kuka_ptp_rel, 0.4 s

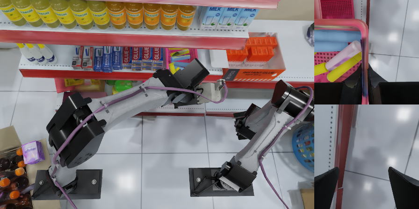R joints -34 146 37 52 18 46, 256 -477 222, 25 -54 -80, -97 -14 -21, 80. L joints -55 119 95 -35 8 34, 281 -138 507, 18 -49 -85, -98 -3 -19, 5. Camera 9 -3 1184, 35 -5 -94, -2 -100 4

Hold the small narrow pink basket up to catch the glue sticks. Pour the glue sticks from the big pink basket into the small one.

R: GRIP(80.3)
L: PTP_REL {A1 2.46, A2 3.84, A3 3.93, A4 -0.43, A5 1.46, A6 2.05}
L: GRIP(0.0)
